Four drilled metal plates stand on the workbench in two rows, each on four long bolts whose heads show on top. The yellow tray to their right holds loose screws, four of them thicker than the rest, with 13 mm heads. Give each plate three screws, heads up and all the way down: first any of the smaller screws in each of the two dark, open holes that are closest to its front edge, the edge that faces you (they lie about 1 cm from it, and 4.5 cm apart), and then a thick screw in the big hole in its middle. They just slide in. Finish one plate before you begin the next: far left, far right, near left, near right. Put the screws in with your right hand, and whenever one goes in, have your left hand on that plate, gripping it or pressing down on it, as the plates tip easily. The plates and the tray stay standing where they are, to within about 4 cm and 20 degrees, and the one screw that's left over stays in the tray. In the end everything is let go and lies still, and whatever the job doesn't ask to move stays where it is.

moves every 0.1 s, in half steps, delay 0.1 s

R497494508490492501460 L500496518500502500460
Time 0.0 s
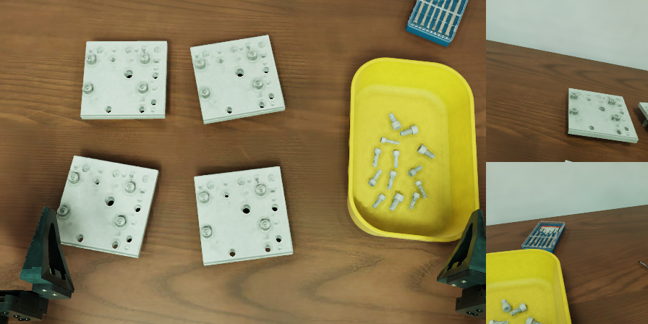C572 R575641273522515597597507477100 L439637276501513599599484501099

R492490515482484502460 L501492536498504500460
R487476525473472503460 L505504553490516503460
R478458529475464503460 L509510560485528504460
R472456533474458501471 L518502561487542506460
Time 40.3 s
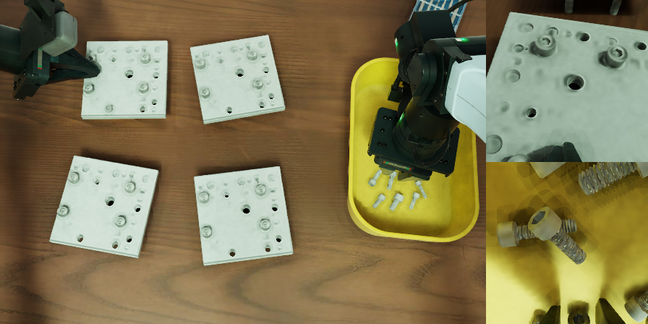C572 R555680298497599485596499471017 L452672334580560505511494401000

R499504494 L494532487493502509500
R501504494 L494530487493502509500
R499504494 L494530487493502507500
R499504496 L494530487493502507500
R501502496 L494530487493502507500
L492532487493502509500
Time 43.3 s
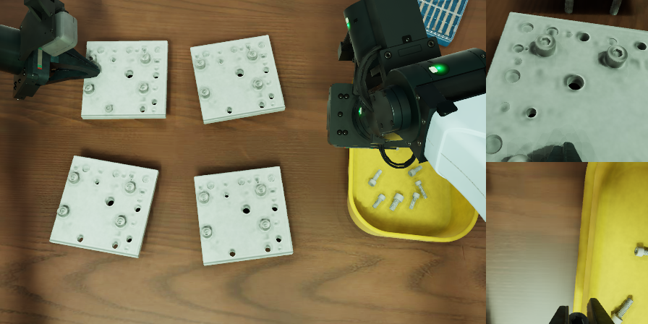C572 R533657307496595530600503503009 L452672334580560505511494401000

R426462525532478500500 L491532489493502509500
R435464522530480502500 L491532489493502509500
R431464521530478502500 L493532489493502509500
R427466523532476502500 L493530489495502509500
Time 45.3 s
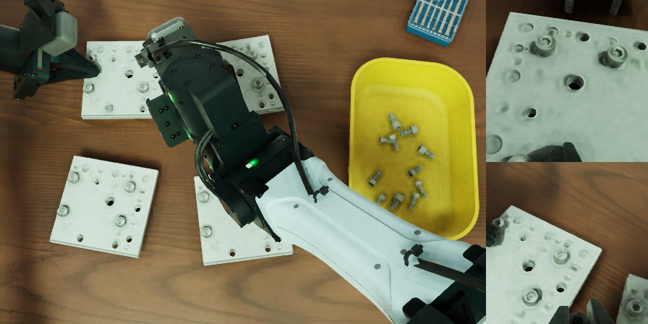C572 R477656324453553571584500555009 L452672334580560505511494401000

R451520488507478505500 L494530487493502507500
R463520487507482505500 L493530489493502507500
R471514490509486505500 L493530489493502509500
R475518491507486505500 L491532489493502509500
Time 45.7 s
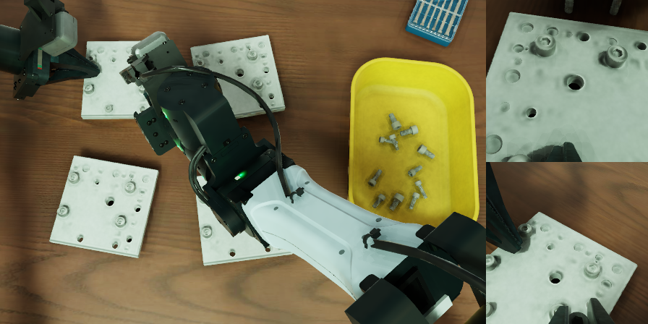C572 R474661324448548571580499559009 L452672334580560505511494401000

R475520489506488503500 L491532489493502509500
R477516491506488503500 L493530489493502509500
R477508491504490502500 L493530489493502509500
R477506489501488504500 L493530489493502507500
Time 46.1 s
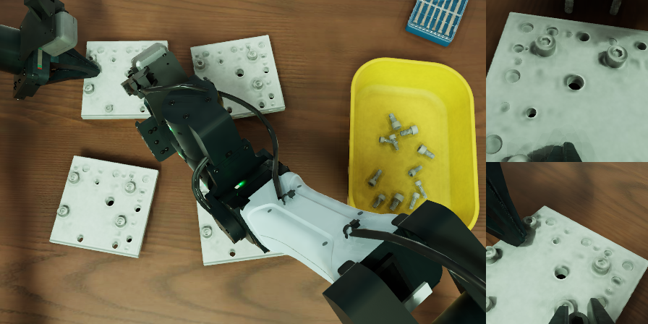C572 R473665324447547570579498561009 L452672334580560505511494401000

R475504489501488504500 L493530489495502507500
R475506489501488504500 L493530491495502509500
R477504489501490504500 L492532487493502509500
R479498489502490502500 L492532487493502509500
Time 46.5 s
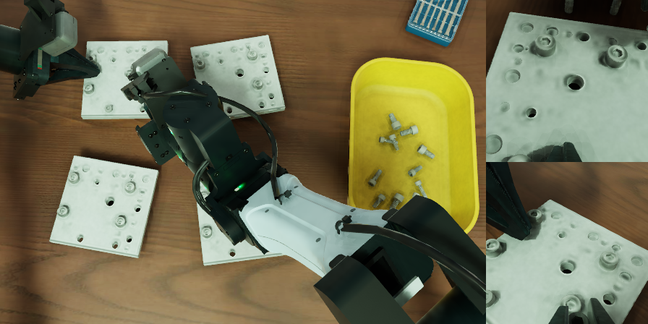C572 R472667323445547570578499562009 L452672334580560505511494401000

R481494492502490502500 L494530487493502509500
R481490493502492502500 L494530487493502509500
R481490493502492502500 L494530487493502507500
R483490494501492504500 L494530487493502507500
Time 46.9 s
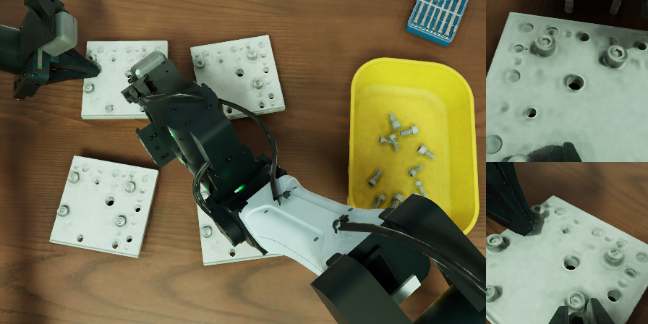C572 R471667322444547569577499563009 L452672334580560505511494401000

R483490494502494502500 L494530487493502507500
R488490498 L492532487493502509500
R492492501 L492532487493502509500
R496492503 L494532487493502509500
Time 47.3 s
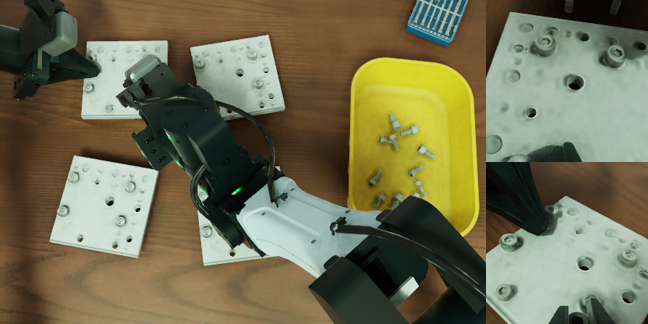C572 R470667321443547567576499565009 L452672334580560505511494401000

R497492506 L494532487493502509500
R497492506 L494530487493502509500
R497492506 L494532487493502509500
R497492506 L494530487493502507500
R499494504 L494530487493502507500
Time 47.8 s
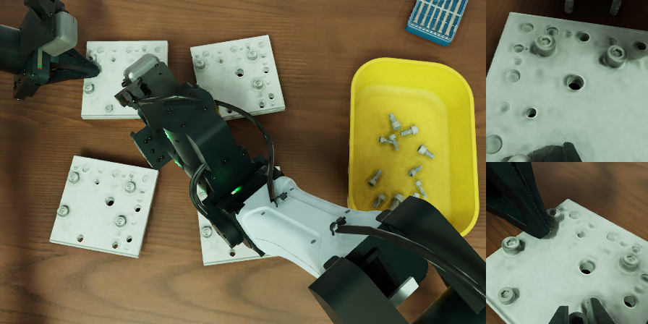C572 R470666322442546568576499565009 L452672334580560505511494401000

L494530487493502509500
L492532487493502509500
L492532487493502509500
R495500495500494502500 L494530487493502509500
R489500491498490504500 L494530487493502509500
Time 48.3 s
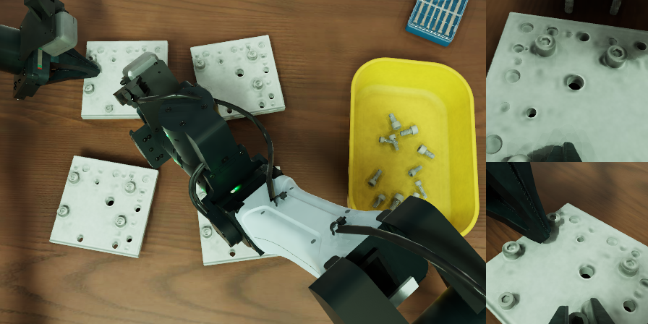C572 R469666322442546567576500565009 L452672334580560505511494401000

R489508491498492504500 L494530487493502507500
R493514493498494502500 L494530487493502507500
R499522496 L494530487493502507500
R501526496496498498500 L492532487493502509500
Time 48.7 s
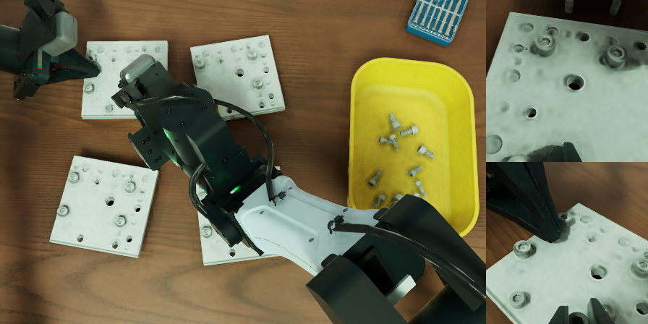C572 R468667321439545565574501568009 L452672334580560505511494401000

R501524496 L492532487493502509500
R502522496496498498500 L494532487493502509500
R502520496 L494532487493502509500
R502520496 L492530487493502509500
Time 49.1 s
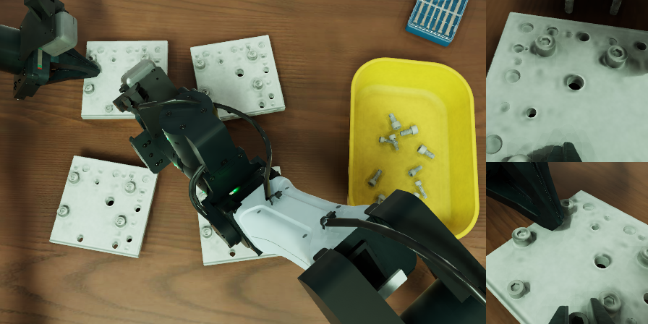C572 R468669321439546564573501568009 L452672334580560505511494401000

R501524496 L494530487493502509500
R502524496 L494530487493502507500
R502518498 L494530487493502507500
R502514500 L493530489493502507500
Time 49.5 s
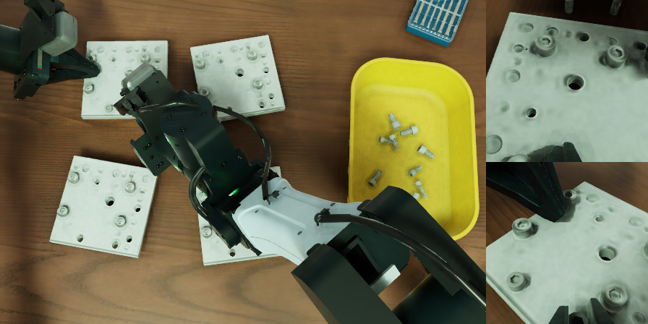C572 R468671321439547564573501568009 L452672334580560505511494401000

R502512498 L493530489493502507500
R504512497 L493530489493502507500
R504512497 L493530489493502507500
R504512497 L493530489493502507500
R504512497 L493530489493500507500
R504512497 L493530489493500507500
R502512496 L494530487493502507500
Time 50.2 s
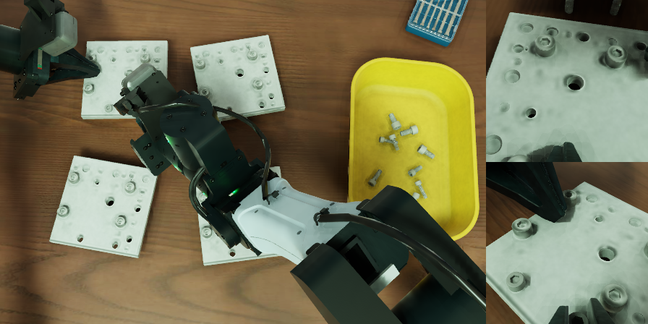C572 R468671321439546564573501568009 L452672334580560505510495401000

R502512496 L494530487493502507500
R502510496 L494530487493502507500
R502510496 L494530487491502507500
R502510496 L494530487491502507500
R502510496 L493530489493502507500
R502510496 L493530489493502507500
R502510496 L493530489493502507500
R502510496 L493530489493502507500
R502508496 L493530489493500507500
R502508496 L493530489493502507500
R502508496 L494530487491502507500
R502508496 L494530487493502507500
R502508496 L493530489493502507500
R502508496 L494530487493500507500
R502506496 L494530487493502507500
R502506496 L494530485491502507500
R502504498 L494530487493502509500
R502504498 L494530487493502509500
R501504496 L494530487491502509500
R501504496 L494530487491502509500
R500500498498500500515 L494530487493502509500
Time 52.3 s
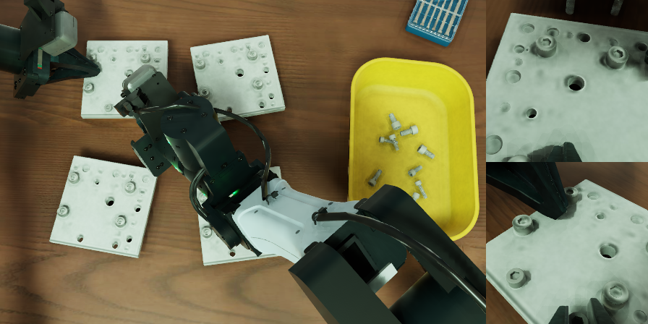C572 R468672321439547564573501569009 L452672334580559505510495401000

R500496502500500500515 L493530489493502509500
R495474507507500505509 L492530487493502509500
R494456513511504509500 L494530487493502509500
R492432517515504512500 L492530487493502509500
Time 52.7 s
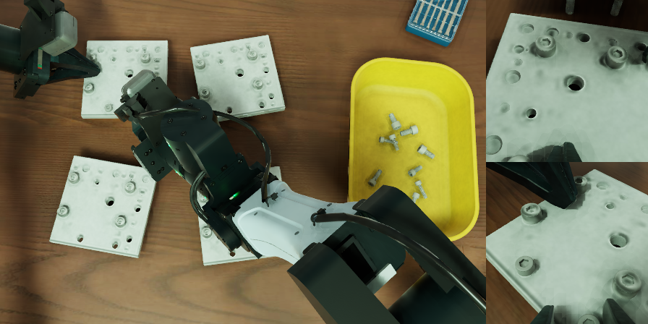C572 R468674319438548562571501570023 L452672334580559505510495401000

R489406521518504516500 L492530487493502509500
R499390520515514512500 L494530487493502509500
R507374521509522507500 L494530487493502509500
R527360524506534503500 L494530487491502509500
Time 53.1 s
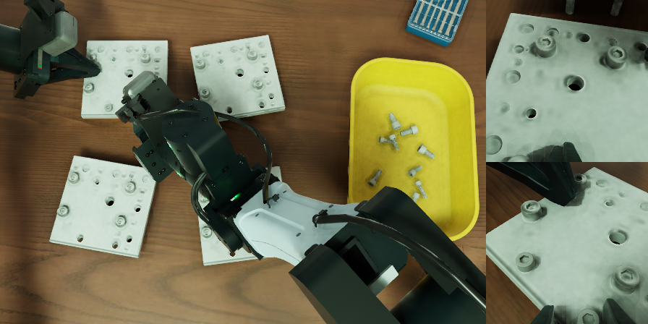C572 R470673318441552562573501568023 L452672334580559505510495401000

R519362529513530510500 L494530487493502509500
R526356534515538512500 L492530487493502509500
R542374532507544507500 L492530487493502509500
R556376531505550505500 L494530487493502509500
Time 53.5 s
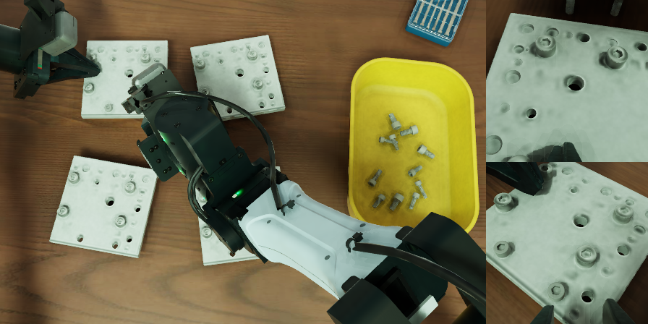C572 R477670316455562564582499558023 L452672334580559505510495401000

R562368538509554509500 L494530487493502509500
R535366543518542516500 L492530487491502509500
R537370543516542516500 L494530487493502509500
R550382539511546511500 L493530489493502509500
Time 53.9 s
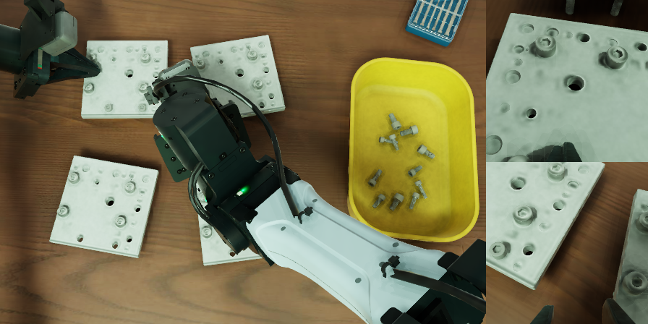C572 R486667315472570566590497543023 L452672334580559505510495401000

R562384536507552511500 L494530487493502509500
R567376545510556515500 L494530487493502509500
R573376548512558516500 L492530487493502509500
R573380548512560518500 L492530487493502509500
